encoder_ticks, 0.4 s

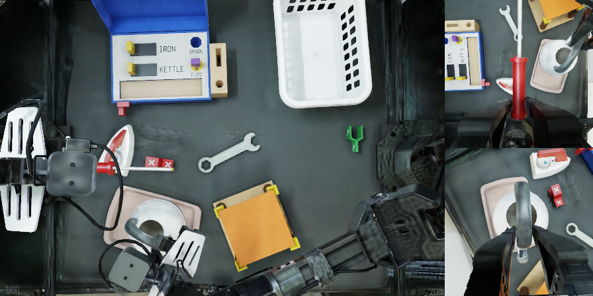R joints 23 39 -47 -28 77 52, -155 125 208, 28 50 -82, 89 -45 3, 20. L joints -3 -26 5 1 97 -3, -7 227 341, 0 -25 -97, -100 1 0, 15. Camera 0 -2 857, 4 1 -100, 0 -100 -1
2313,2488,1512,1726,2919,2638,20,2019,1748,2102,2055,3152,2013,15

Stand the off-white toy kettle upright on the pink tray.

2266,2578,1486,1788,2775,2513,0,2019,1748,2102,2055,3152,2013,0
